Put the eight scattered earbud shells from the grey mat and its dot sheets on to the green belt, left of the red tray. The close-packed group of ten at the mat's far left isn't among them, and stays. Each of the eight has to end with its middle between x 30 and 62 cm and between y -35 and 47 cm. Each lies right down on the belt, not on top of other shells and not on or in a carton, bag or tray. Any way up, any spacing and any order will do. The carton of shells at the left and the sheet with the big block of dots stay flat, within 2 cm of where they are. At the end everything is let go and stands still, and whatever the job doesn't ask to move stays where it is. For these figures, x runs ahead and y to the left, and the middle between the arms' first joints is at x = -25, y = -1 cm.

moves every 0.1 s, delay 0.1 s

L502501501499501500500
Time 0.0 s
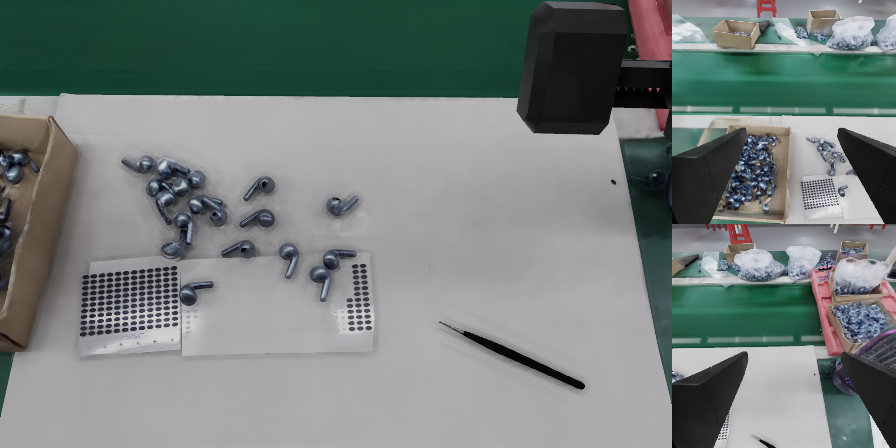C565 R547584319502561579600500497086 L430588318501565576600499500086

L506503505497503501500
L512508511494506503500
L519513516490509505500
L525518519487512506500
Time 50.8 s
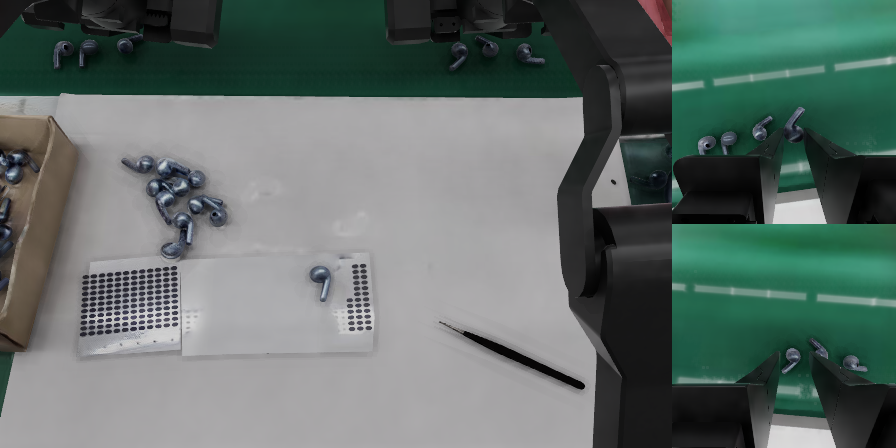C565 R534647375497589546600500507027 L450647376506588546599500486016

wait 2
R492500494499499500500
R473501477495497501500
R449503453488494501500
R435504430483492500500
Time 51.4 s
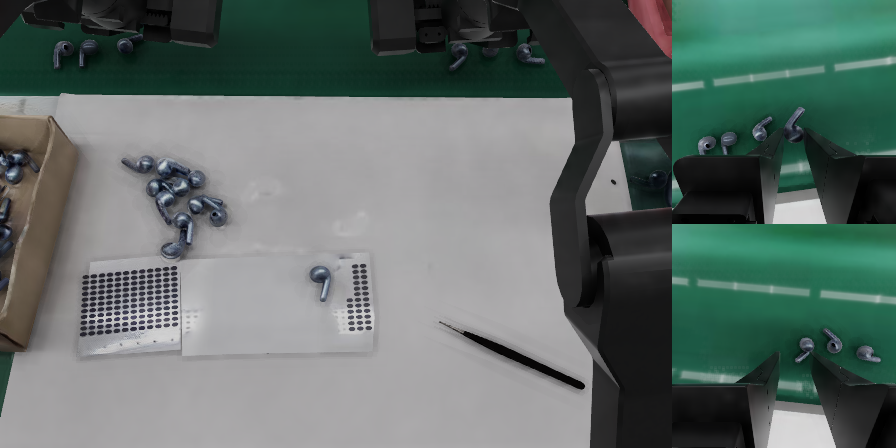C565 R527647369495591541599501510027 L450647376506588546599500486016

R433504410480491499500
R441503398480490497500
R455502396481491495500
R471502405483492494500
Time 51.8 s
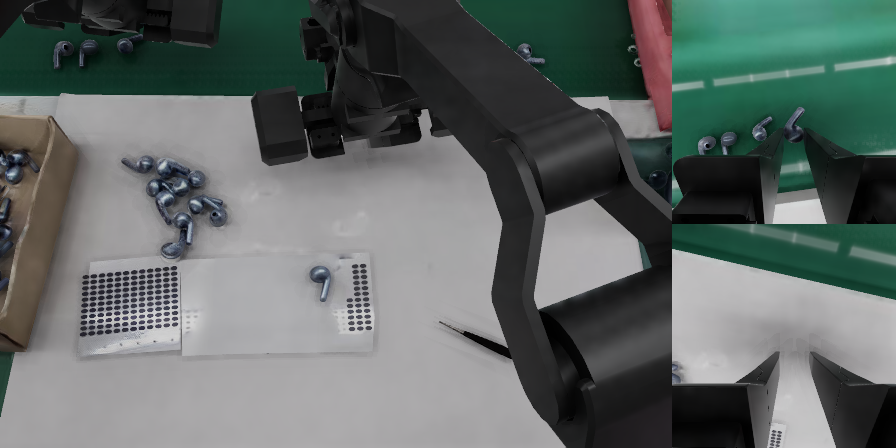C565 R504647338493598519598502521027 L450647376506588546599500486016

R484500424487494494500
R494499453492496496500
R499499481497499498500
R500500497
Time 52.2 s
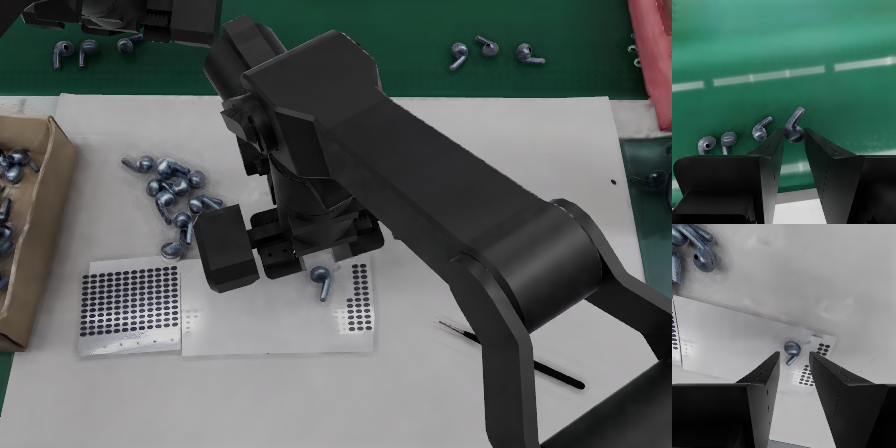C565 R496647307501600500595499530027 L450647376506588546599500486016

hold
hold
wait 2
R500504501 L500506500
R499510501 L499513500
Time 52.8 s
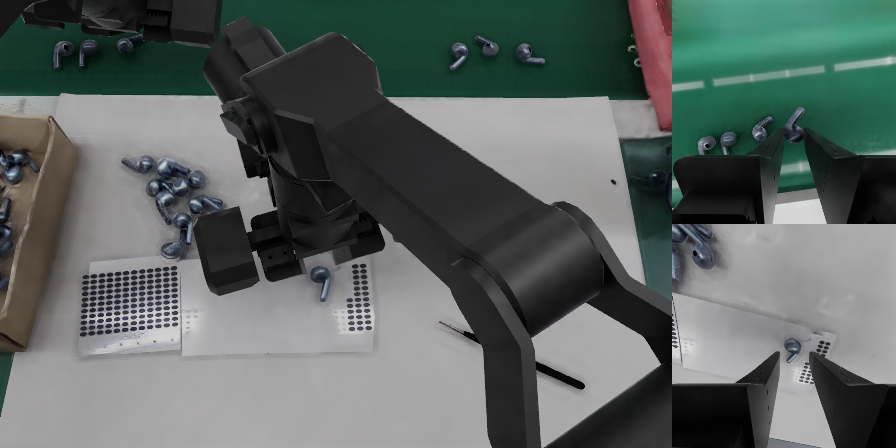C565 R496646306501600500595499530027 L450647376506588546599500486016

R499510501 L500515500
R500508500 L500514501
R500507500 L500513501
R500507500 L500513501
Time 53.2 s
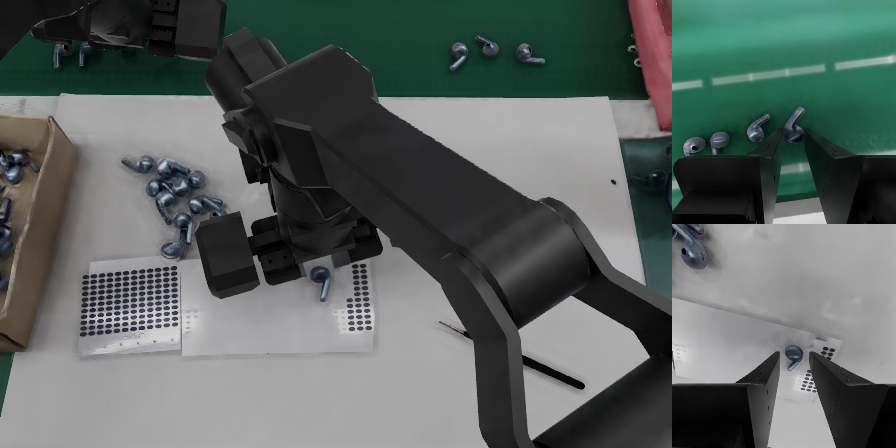C565 R496650307501600500596499530027 L450653375506588546599500486016

R500504500 L500509500
R500504499 L500505500
R501506499 L500504500
R501505500500500500491 L500501501500499500514
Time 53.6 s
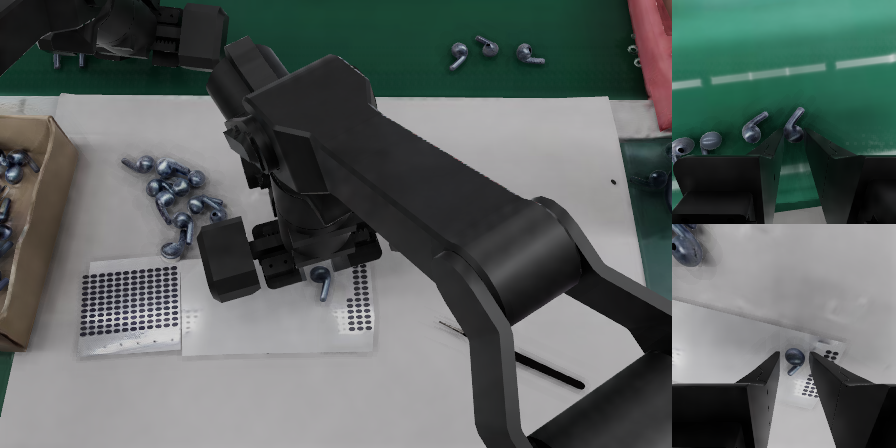C565 R496652307501600500596499530027 L450656375506588546599500486016

R500503500500500500491 L500500500500499500513
R500501499500500500488 L500497501500500500509
R500500499500500500492 L500495500
R501499500499500500493 L500492500
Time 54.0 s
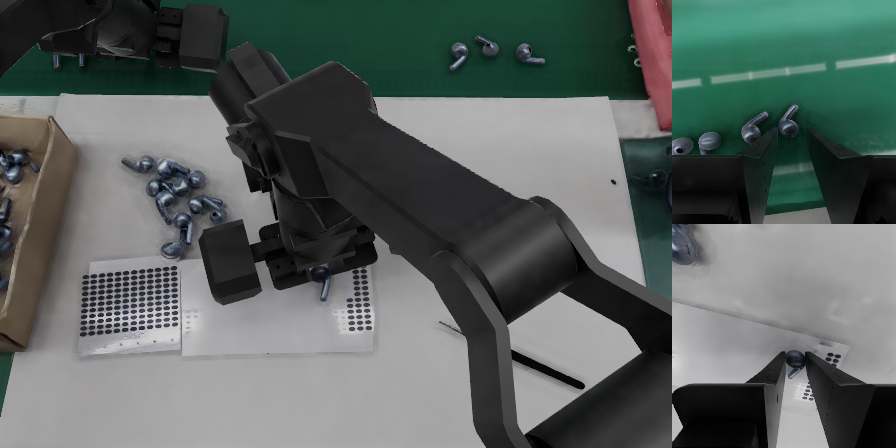C565 R496653307501600500596499530016 L450656375506589546599500486027

R500497500500500500495 L500492501
R500497500500500500495 L500491501
R500498499500500500495 L500492500
R500493500500500500504 L500489500
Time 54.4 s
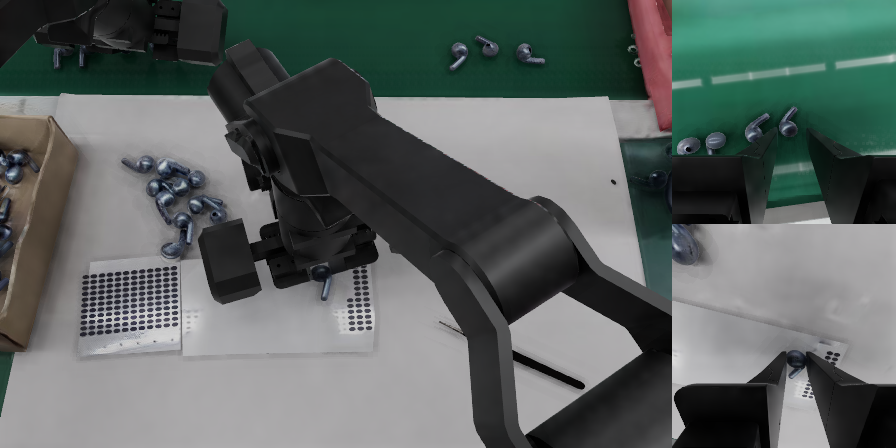C565 R496652307501600500596499530015 L450654375506589546599500486027

R500488500 L500486501
R499485500 L500484501
R500485500 L500484500
R500492500 L500491500
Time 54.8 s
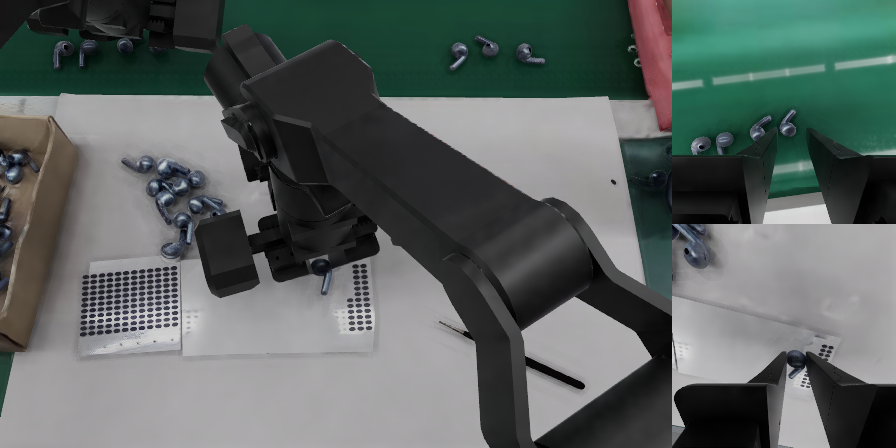C565 R496648307501600499596499530015 L450649376506589546599500486027

R500497500 L500496500
hold
hold
hold
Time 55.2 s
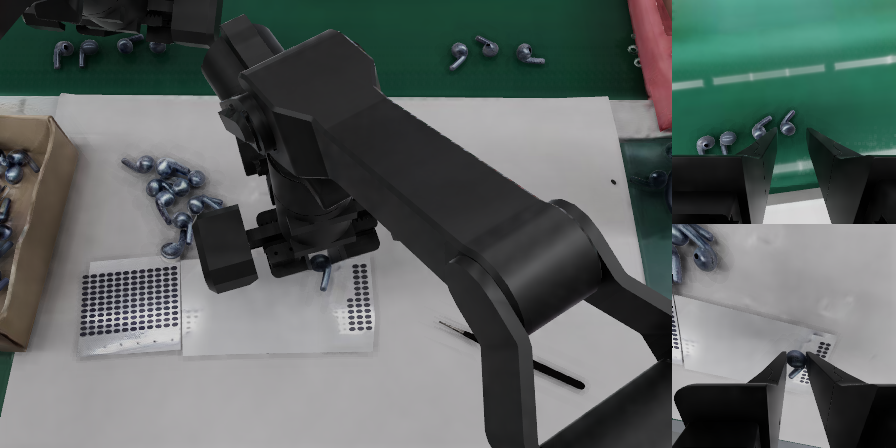C565 R496646307501600500596499530015 L450647375506589546599500486027

hold
R500500508501500501500
R502499531505502503500
R506499560510504505500
R515497585515505507500
R527496598519506506500
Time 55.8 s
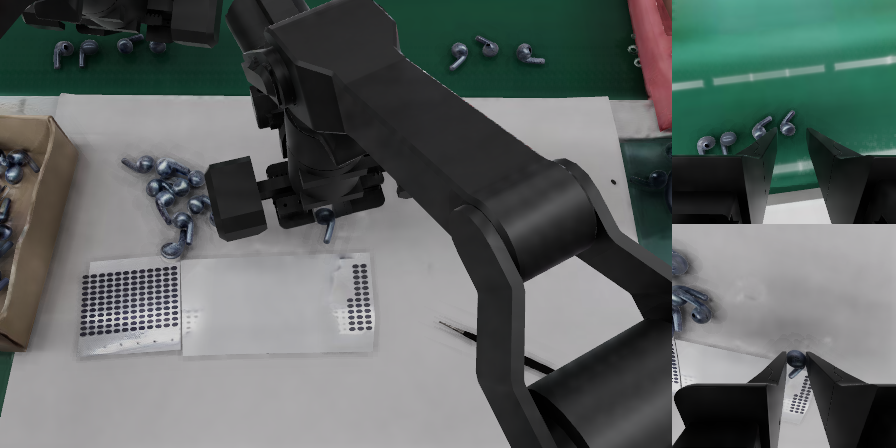C565 R498647323496600509597501526015 L450647376506589546599500486027

R541496602521507505500
R550495596520507503500
R553494583518506501500
R548494562515505499500
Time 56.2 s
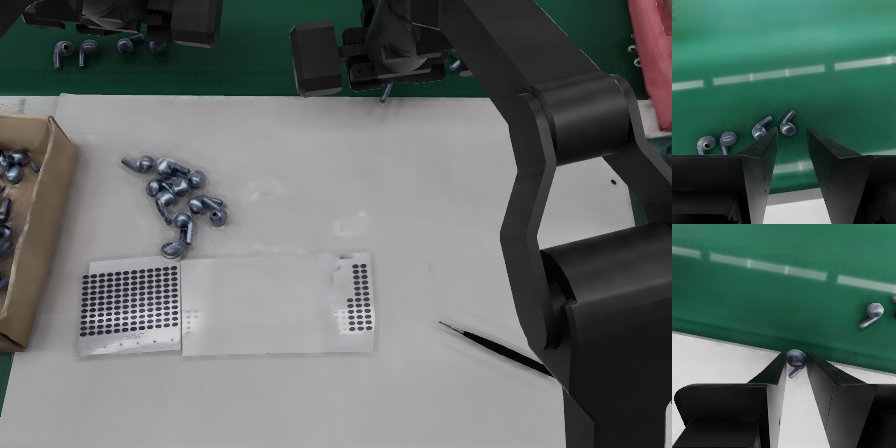C565 R514646362492593536599502517015 L450647376506589546599500486027

R532497536510503499500
R512500514504501500500
R502501503
hold
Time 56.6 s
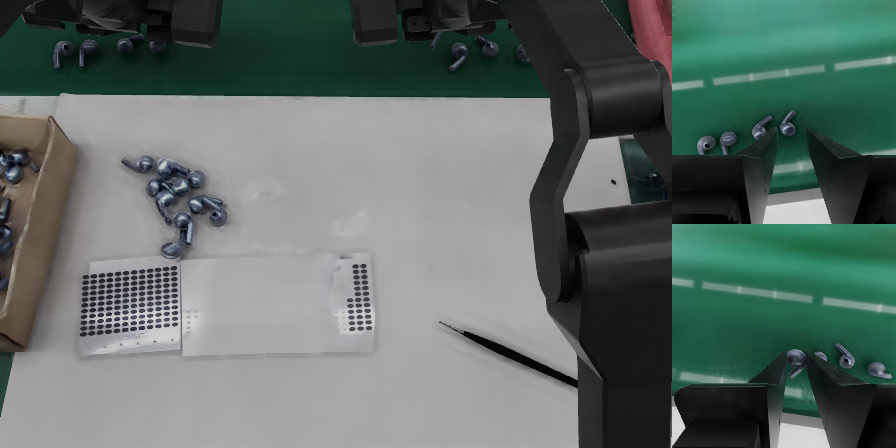C565 R525646375494588546599500513015 L450647376506589546599500486027

hold
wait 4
R499505500
R500511500
R500514500
